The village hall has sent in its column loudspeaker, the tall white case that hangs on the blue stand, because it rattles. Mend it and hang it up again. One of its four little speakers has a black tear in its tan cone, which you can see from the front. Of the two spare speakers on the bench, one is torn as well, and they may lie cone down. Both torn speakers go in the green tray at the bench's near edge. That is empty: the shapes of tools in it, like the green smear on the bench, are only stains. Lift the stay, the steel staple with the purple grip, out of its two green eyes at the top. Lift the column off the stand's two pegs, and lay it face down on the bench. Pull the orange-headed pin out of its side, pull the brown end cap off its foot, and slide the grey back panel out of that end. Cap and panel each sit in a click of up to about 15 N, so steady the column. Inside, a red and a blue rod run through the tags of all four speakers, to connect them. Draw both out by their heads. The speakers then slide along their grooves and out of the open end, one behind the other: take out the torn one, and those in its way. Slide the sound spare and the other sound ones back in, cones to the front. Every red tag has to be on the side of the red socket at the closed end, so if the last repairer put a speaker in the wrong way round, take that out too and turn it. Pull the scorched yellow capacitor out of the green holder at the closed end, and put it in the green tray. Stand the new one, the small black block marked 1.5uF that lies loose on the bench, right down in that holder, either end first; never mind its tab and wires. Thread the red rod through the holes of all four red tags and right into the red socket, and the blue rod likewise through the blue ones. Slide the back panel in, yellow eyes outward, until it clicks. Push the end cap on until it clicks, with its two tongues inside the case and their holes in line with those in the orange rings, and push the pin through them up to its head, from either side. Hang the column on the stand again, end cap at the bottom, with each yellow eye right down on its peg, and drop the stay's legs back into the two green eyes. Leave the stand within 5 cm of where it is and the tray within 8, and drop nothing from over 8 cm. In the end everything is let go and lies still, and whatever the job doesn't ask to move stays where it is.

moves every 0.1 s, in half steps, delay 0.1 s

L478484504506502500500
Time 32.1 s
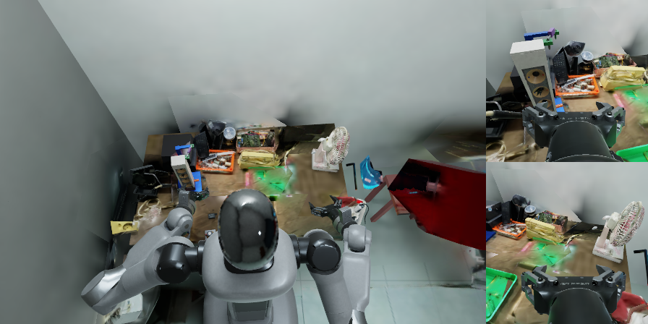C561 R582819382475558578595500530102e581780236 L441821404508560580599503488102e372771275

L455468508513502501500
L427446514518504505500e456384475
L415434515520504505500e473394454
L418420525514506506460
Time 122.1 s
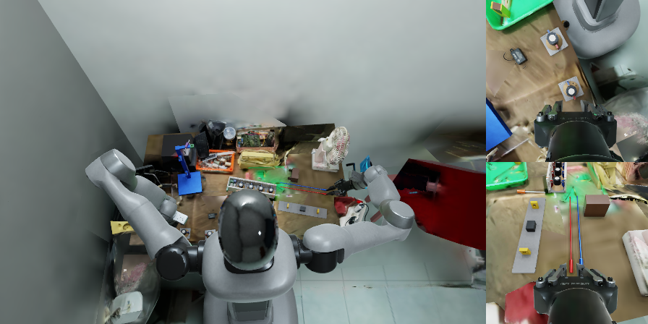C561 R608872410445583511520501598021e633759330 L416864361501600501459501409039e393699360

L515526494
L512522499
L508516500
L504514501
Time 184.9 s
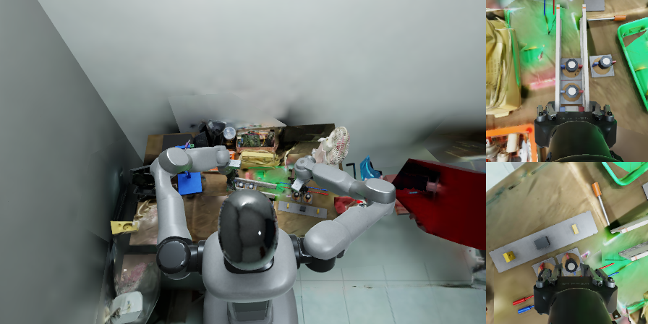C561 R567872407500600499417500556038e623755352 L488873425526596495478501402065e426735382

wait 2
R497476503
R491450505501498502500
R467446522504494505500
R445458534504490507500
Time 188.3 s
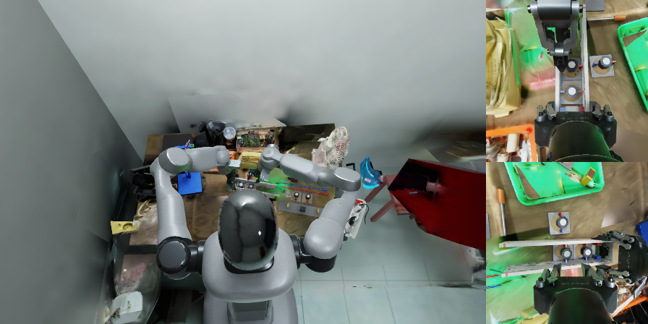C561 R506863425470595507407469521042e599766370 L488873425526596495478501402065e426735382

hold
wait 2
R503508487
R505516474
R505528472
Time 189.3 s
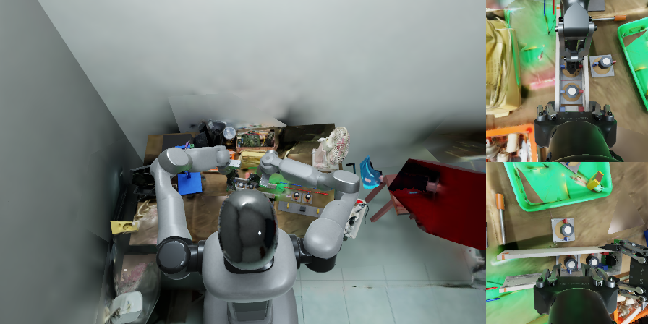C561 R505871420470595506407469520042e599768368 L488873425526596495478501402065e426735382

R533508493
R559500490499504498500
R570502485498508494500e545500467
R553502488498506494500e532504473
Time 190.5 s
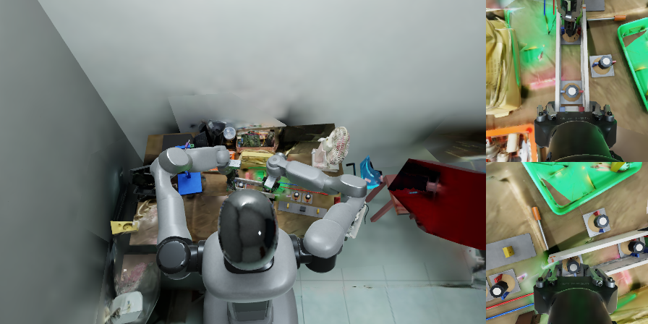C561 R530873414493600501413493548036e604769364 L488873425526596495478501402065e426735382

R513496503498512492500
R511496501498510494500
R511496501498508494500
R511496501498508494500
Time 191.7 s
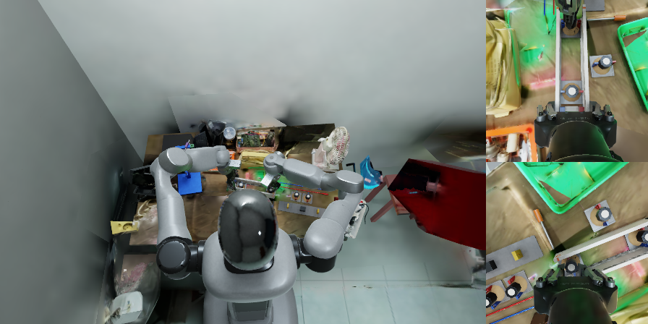C561 R532872414500600499418501557028e602766367 L488873425526596495478501402065e426735382

R501498502500500500473
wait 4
R512500497
R521500494
R543500490
R555500487
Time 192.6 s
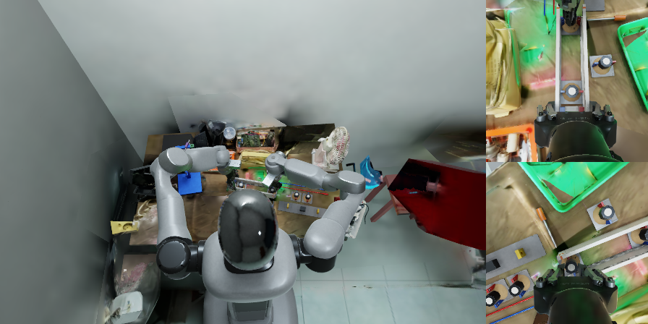C561 R536872413500600499418500557028e605765365 L488873425526596495478501402065e426735382

R562502485
R558502486
R552494486e536476480
R546486487e534472480
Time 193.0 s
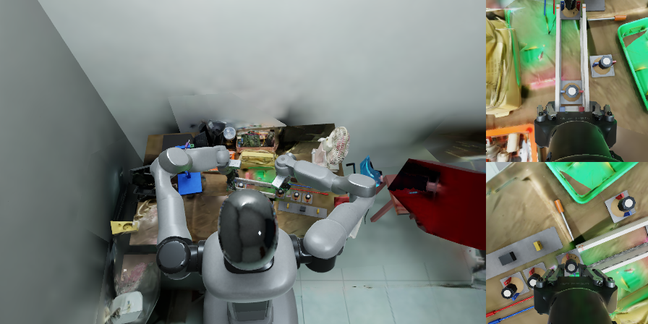C561 R548872410500600499418501557028e612762361 L488873425526596495478501402065e426735382

R524466483
R504454478
R485430463
R478410452502500499490
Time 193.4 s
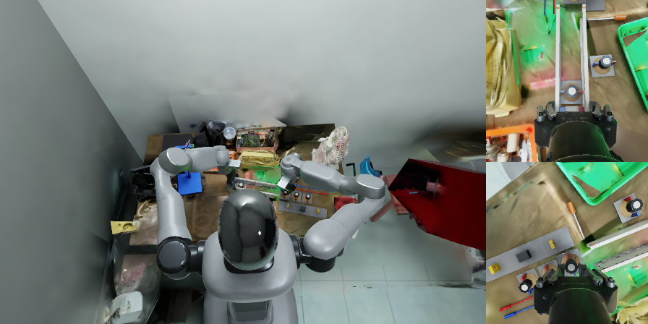C561 R551863405501600499418502558028e618757358 L488873425526596495478501402065e426735382

R463424448
R453450449
R452464447
R466476466e495474518
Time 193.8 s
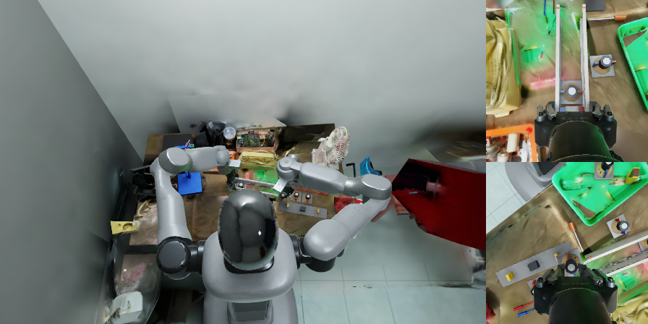C561 R544852395502600499419502558028e619754357 L488873425526596495478501402065e426735382

R456494469e485478527
R453508465
R439512451
R457510464
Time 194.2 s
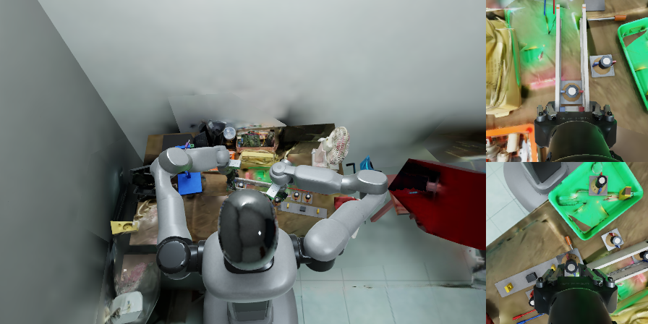C561 R535851389501600500419501558028e616752362 L488873425526596495478501402065e426735382

R457516466e471500529
R451524466e460502536
R441526458
R457518471
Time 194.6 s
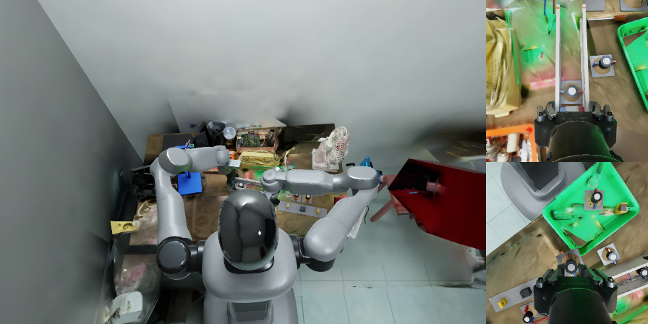C561 R525855382501600500419501558028e609755367 L488873425526596495478501402065e426735382

R456518467
R449520464
R440522454
R456516467e462510521
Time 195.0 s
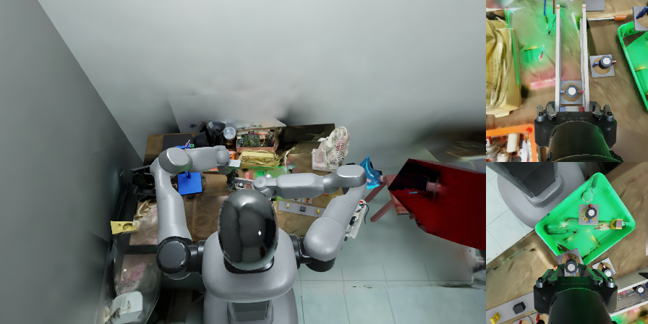C561 R515859376501600500418501558028e602759371 L488873425526596495478501402065e426735382

R473528478499498502490e474508511
R485536490
R490538488
R489532489
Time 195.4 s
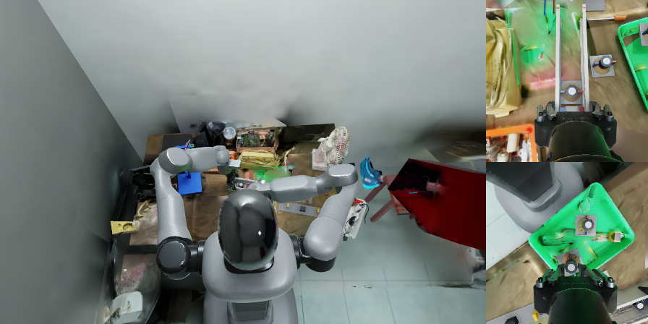C561 R511864372500600500418500557028e597761373 L488873425526596495478501402065e426735382

R494518493
R497516497
R498516499
R499518498
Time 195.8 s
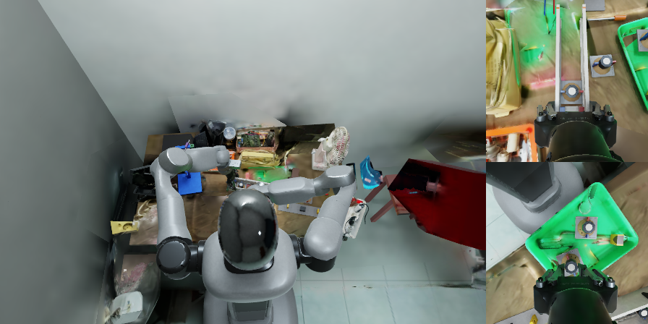C561 R510868372500600500418500558028e595764373 L488873425526596495478501402065e426735382

R499516498
R499516498
R499514496
R497514497
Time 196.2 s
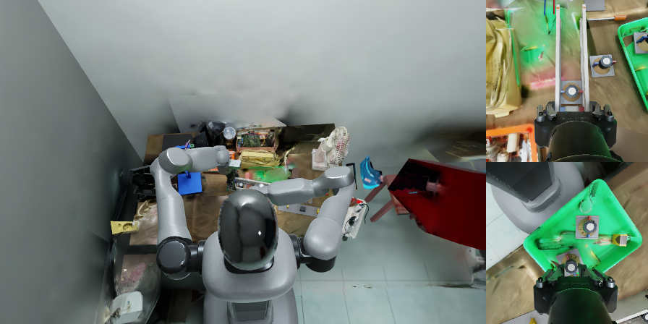C561 R511870372500600500418501558028e595765373 L488873425526596495478501402065e426735382

R497512497
R499506496
R499504498
hold
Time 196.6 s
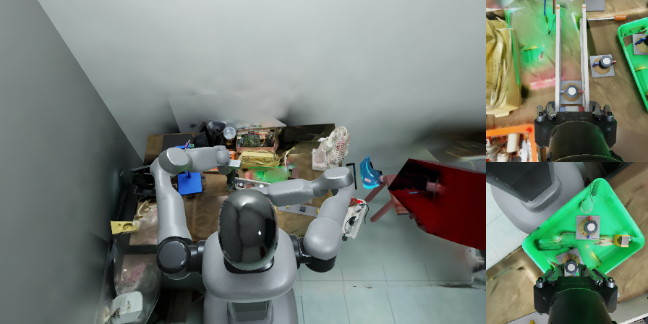C561 R510872372500600500418500557028e594766373 L488873425526596495478501402065e426735382

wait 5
R500500500500500500516
R500500500500500500516
R500500500500500500514
R500500500500500500505
hold
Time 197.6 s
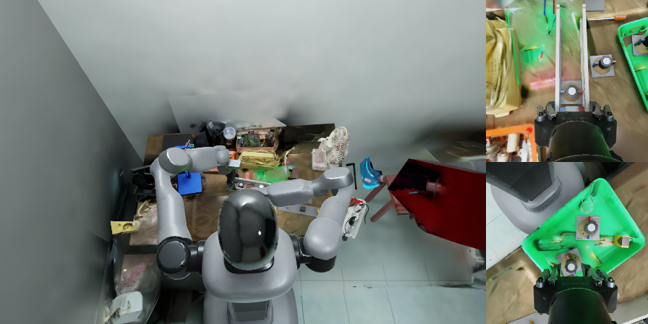C561 R510872372500600500418500557042e594765373 L488873425526596495478501402065e426735382

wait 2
R500478500
R498454501
R494450531501498502500
R491458558
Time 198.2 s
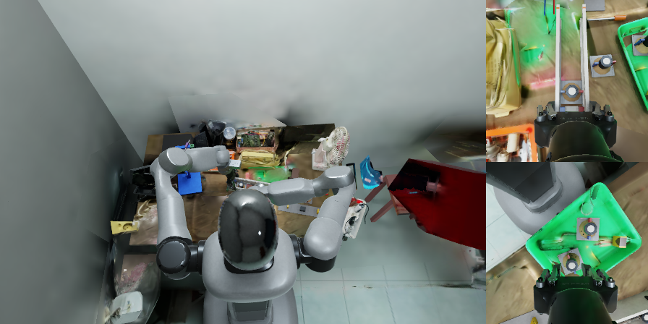C561 R510866372500600499417501556043e595763374 L488873425526596495478501402065e426735382

R497472557502500499500
R494484560502498499500
R489490565
R490490577502498499500
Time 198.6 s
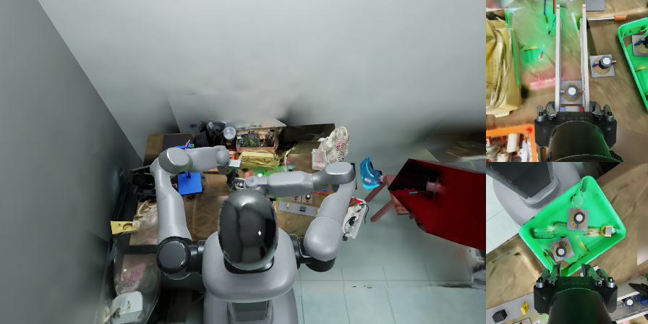C561 R508862384500600499416500554043e593760376 L488873425526596495478501402065e426735382

R493494571
R492498560500498500500
R494500552e480478518
R496498545e482476517
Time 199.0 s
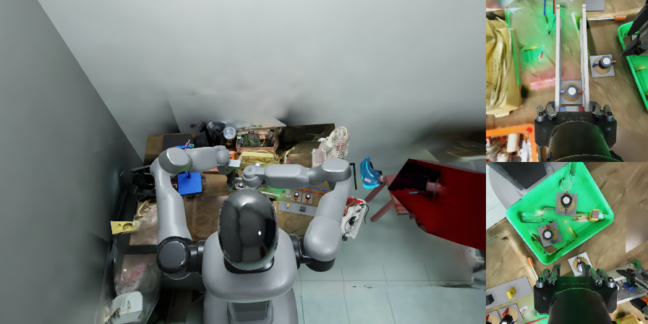C561 R506862395499600499415500552043e590758378 L488873425526596495478501402065e426735382

R499498535
R499500525
R497500519500498500500
R497500519
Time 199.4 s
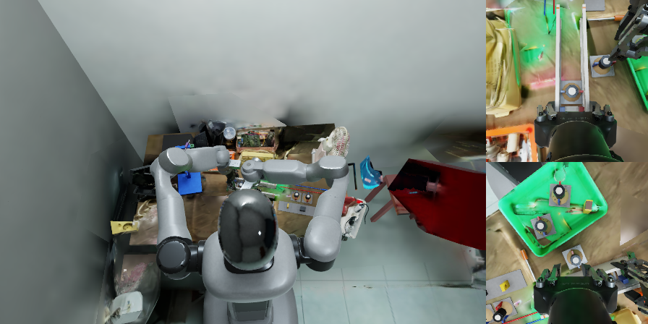C561 R507863401500600499414501552043e587755380 L488873425526596495478501402065e426735382

R497500518
R496500516e490482509
R496498516e489480511
R501498518
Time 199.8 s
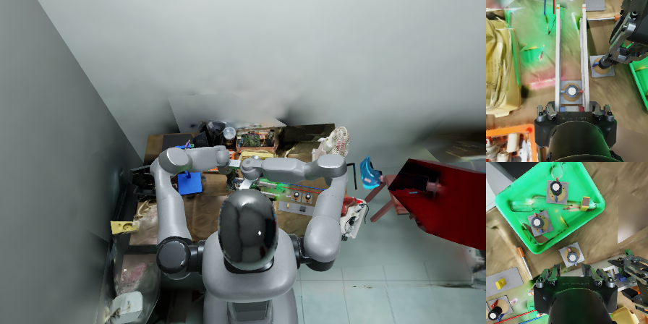C561 R506863403500600499414500552043e586754381 L488873425526596495478501402065e426735382

R499500513
R499498504
hold
hold
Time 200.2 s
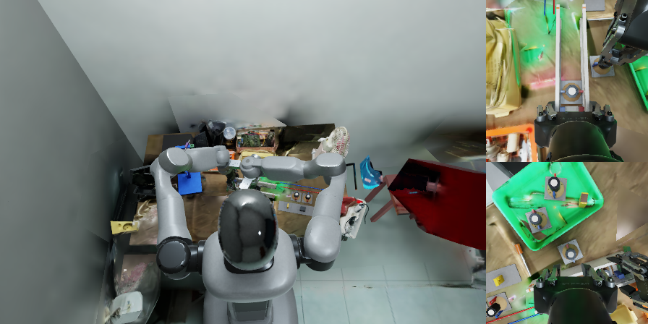C561 R506863405500600499414500552043e585754382 L488873425526596495478501402065e426735382

hold
R494510493
R489522484
R490530480
R494528485500498500500
R495524491
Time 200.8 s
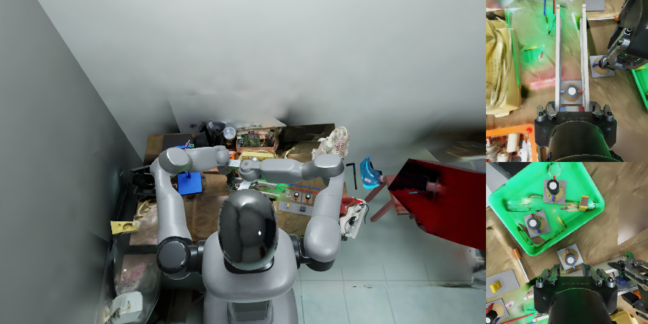C561 R504867402500600499414500551043e583756382 L488873425526596495478501402065e426735382

R498518492
R499514496
R500514500
R500514500
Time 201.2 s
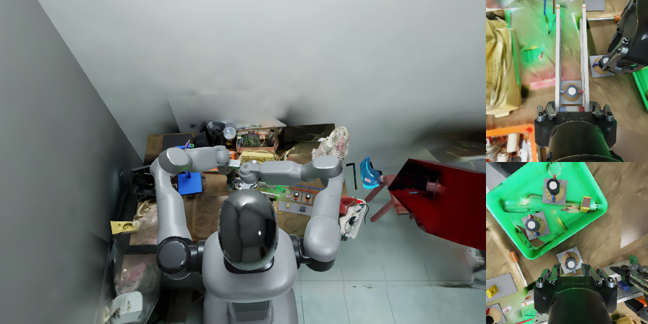C561 R504870401499600500414500551043e583757381 L488873425526596495478501402065e426735382

R501516498
R499514498
R500512500
R500508500
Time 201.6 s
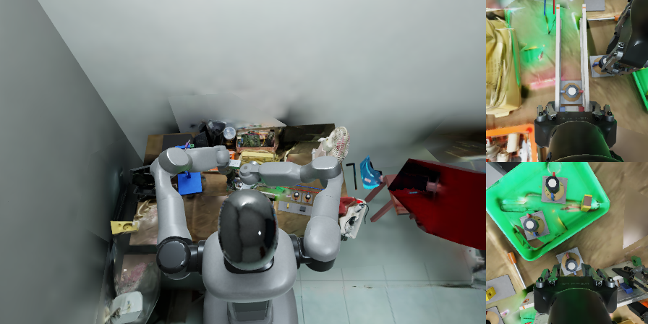C561 R504872401500600499414500551043e582758381 L488873425526596495478501402065e426735382

R500504500
R499502498500500500460
R500502500500500500460
R500502500500500500468
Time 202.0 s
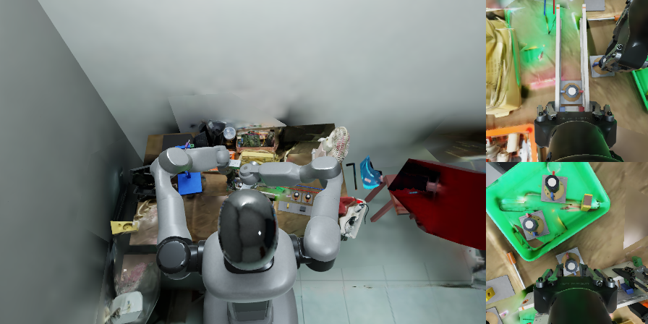C561 R504873401500600500414500551028e582759381 L488873425526596495478501402065e426735382

R500502500500500500473
R500502500500500500473
R500500500500500500473
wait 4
R504476499
R506452498
R527422499499504498490
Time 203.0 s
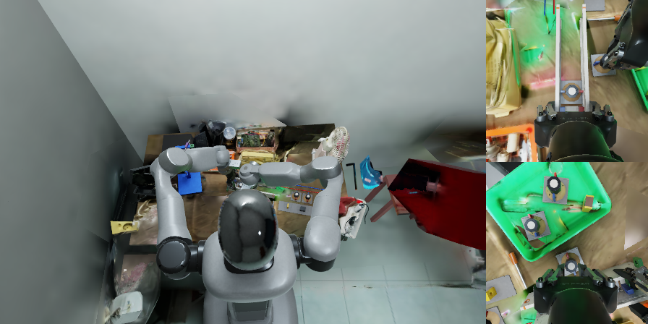C561 R505870400500600499414501551028e585756381 L488873425526596495478501402065e426735382

R547406497501508498490
R572410497502510499490
R582420496500510500490
R583448500500510500490
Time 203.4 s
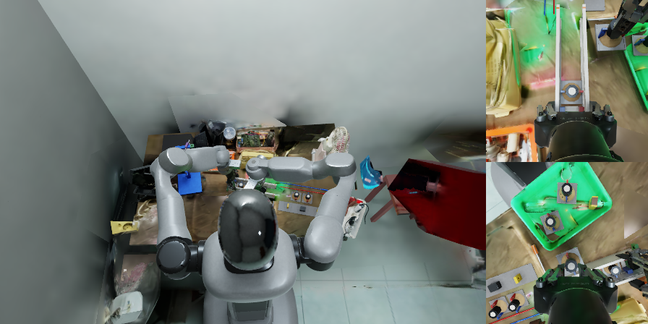C561 R518854399502600499417502556028e596748378 L488873425526596495478501402065e426735382

R574468504502508501490
R573478501502506499490
R544486502e531472483
R543500505500504500490
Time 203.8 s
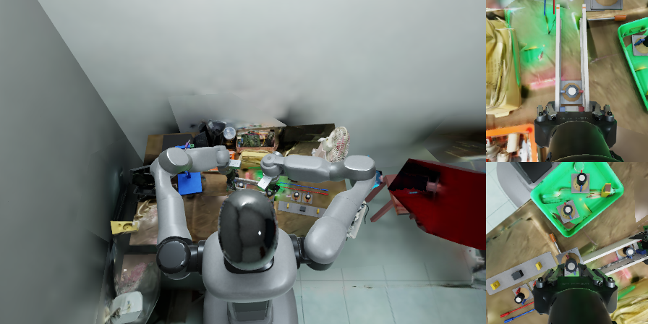C561 R531849400502600500420502560028e608743371 L488873425526596495478501402065e426735382

R557510509500506500490
R576516512500510500490
R565530519502508499490
R557546519502508499490
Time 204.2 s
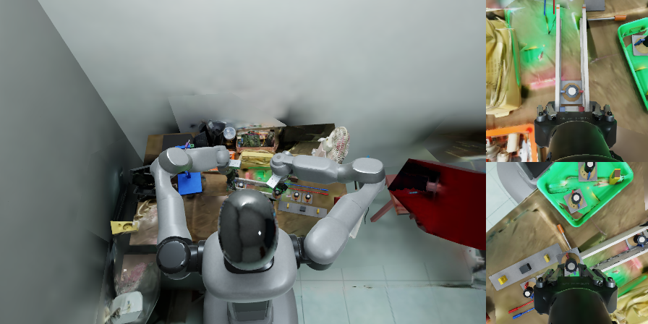C561 R542853403501600500423501563028e614742367 L488873425526596495478501402065e426735382

R548550518500508500490
R534532511500506500490
R520528513500504500490
R511532516501504502490
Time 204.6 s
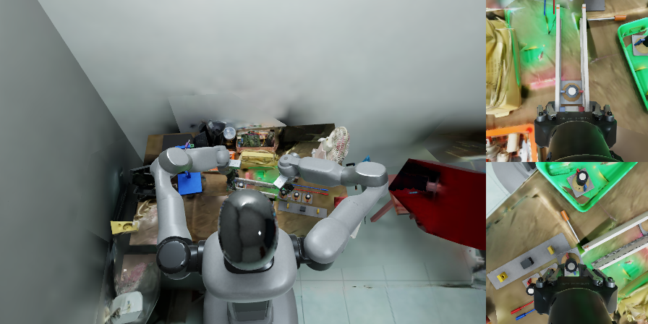C561 R548860405501600501425500566028e616744364 L488873425526596495478501402065e426735382

R513534515
R509528510
R507522509500502500490
R504512505
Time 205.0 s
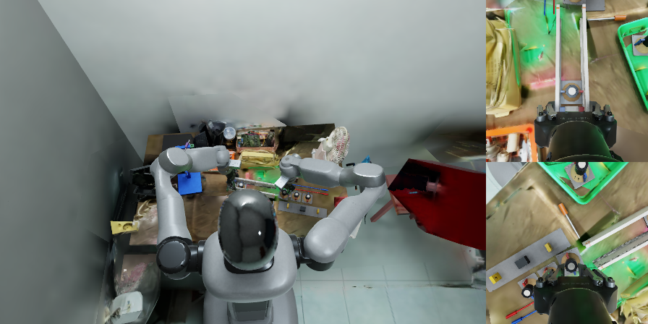C561 R550866408500600501426500567028e615746365 L488873425526596495478501402065e426735382

R499508504
R493508506
R491508505
R493508504e496514499
